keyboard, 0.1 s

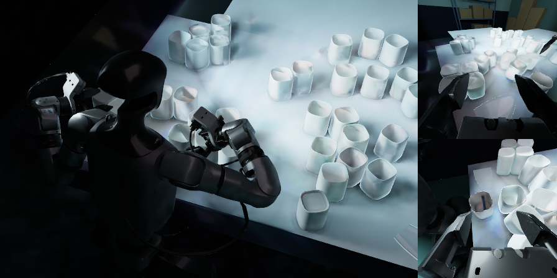R -41 1068 966, -69 63 35, 49 5 87, 79. L -301 1030 1100, 82 26 51, 54 -4 -84, 80. Camera 1220, 0 74 68, 100 0 0

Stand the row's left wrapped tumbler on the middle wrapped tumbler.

R> d23 f10 s1 e6
